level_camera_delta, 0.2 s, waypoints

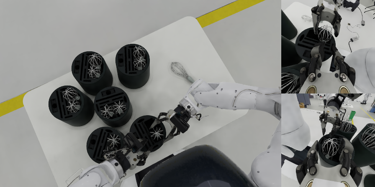R 64 980 44, -74 11 -67, -67 -8 73, 67. L 29 988 3, 74 45 50, 64 -23 -73, 21. Camera 1227, 0 98 21, 100 0 0

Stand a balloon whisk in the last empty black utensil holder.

R500500500500500500501 L497505500499499501501
